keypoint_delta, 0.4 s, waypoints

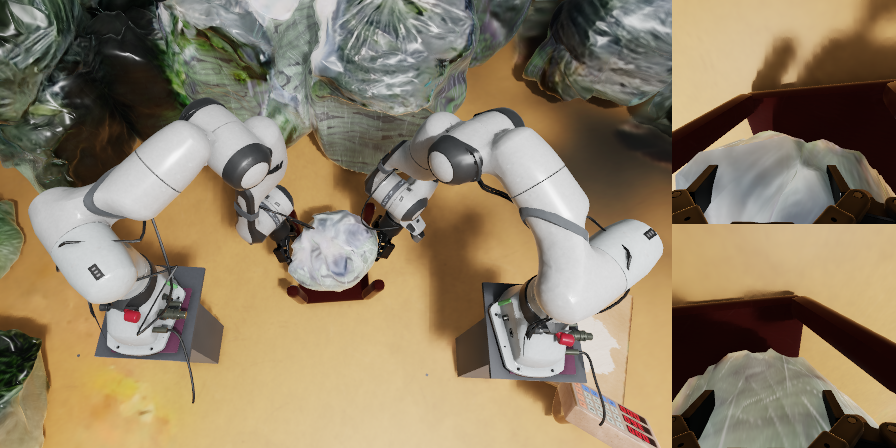R 133 1443 551, -43 83 -36, 13 -34 -93, 88. L -127 1457 543, 36 88 -32, 15 29 95, 88. Camera 1648, 1 91 41, 100 -1 0

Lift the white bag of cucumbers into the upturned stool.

R462528498486493504486495504 L538527503514493500514499508
